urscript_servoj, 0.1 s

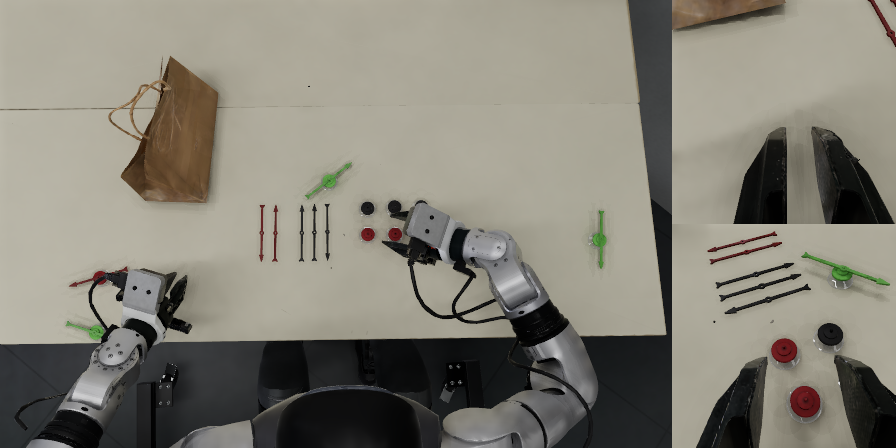R joints -28 -53 23 -11 33 31 47, 281 -83 58, 29 77 -56, 93 -36 -1, 37. L joints 50 85 17 -26 -73 4 -3, 212 254 45, 69 -24 -68, -29 -96 4, 13. Camera 149 7 860, 18 0 -98, -2 -100 0
servoj([-0.4827, -0.9176, 0.3981, -0.1837, 0.5727, 0.5326, 0.8287]) # right
rq_move(139) # right
servoj([0.8764, 1.4867, 0.2887, -0.4547, -1.2789, 0.0777, -0.0597]) # left
rq_move(216) # left

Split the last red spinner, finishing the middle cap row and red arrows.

servoj([-0.6948, -0.8684, 0.5325, 0.1659, 0.4502, 0.2494, 1.2071]) # right
rq_move(138) # right
servoj([0.8631, 1.5274, 0.3842, 0.0775, -1.1679, -0.0062, -0.6799]) # left
rq_move(217) # left
